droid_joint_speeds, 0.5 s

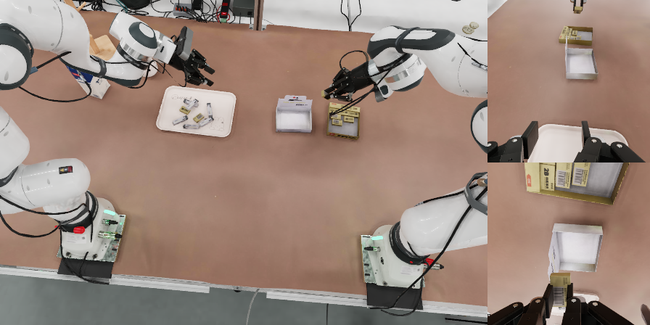R joints 10 5 5 -134 59 137 56, 498 -275 177, 2 62 -79, -99 -8 -8, 20. L joints 20 19 -46 -126 -62 144 116, 516 162 194, 0 -77 -64, -100 -4 5, 53. Camera -210 -8 1085, 41 2 -91, 9 -100 2

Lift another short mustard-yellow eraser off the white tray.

[0.00, -0.03, -0.04, -0.10, -0.66, 0.14, 0.60, 1.00, -0.18, -0.05, 0.13, -0.06, 0.50, 0.10, -0.12, 0.40]
